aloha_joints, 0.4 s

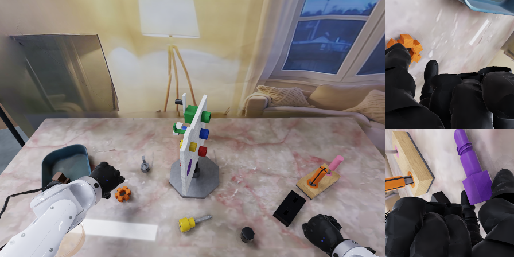R joints -67 -9 4 -100 -86 29 2, 326 -415 20, 13 -37 -92, -95 -31 -1, 30, tips -16 -129 180, -15 -173 183, -18 -134 104, -4 -136 98, 14 -135 95. L joints 97 -59 -80 -105 104 -23 -21, 444 263 77, 0 -5 -100, 99 -17 1, 26, tips 10 135 194, 11 172 182, 1 131 108, 14 131 99, 30 132 94. Camera 91 -13 720, 71 0 -71, 1 -100 0
[1.696, -1.024, -1.401, -1.828, 1.809, -0.403, -0.364, 0.28, 0.010, 0.135, 0.194, 0.011, 0.172, 0.182, 0.001, 0.131, 0.108, 0.014, 0.131, 0.099, 0.030, 0.132, 0.094, -1.172, -0.163, 0.075, -1.752, -1.510, 0.514, 0.036, 0.31, -0.016, -0.129, 0.180, -0.015, -0.173, 0.183, -0.018, -0.134, 0.104, -0.004, -0.136, 0.098, 0.014, -0.135, 0.095]

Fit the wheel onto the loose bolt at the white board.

[1.641, -1.055, -1.344, -1.790, 1.854, -0.395, -0.398, 0.30, 0.010, 0.135, 0.194, 0.011, 0.171, 0.182, 0.001, 0.131, 0.108, 0.014, 0.131, 0.099, 0.030, 0.132, 0.094, -1.172, -0.163, 0.075, -1.752, -1.510, 0.514, 0.036, 0.00, -0.016, -0.129, 0.180, -0.015, -0.173, 0.183, -0.018, -0.134, 0.104, -0.004, -0.136, 0.098, 0.014, -0.135, 0.095]
